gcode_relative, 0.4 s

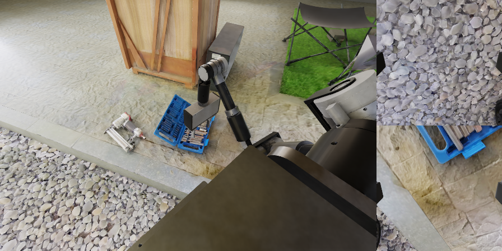R 455 -424 200, 0 -1 -100, -2 -100 1, 82. L 531 415 212, -1 0 -100, -1 -100 0, 82. Base. Head -42 50. Camera 126 -53 822, 48 -43 -77, -67 -74 0

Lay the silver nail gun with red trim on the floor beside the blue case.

M100 (base) 19.6 4.4 0.9
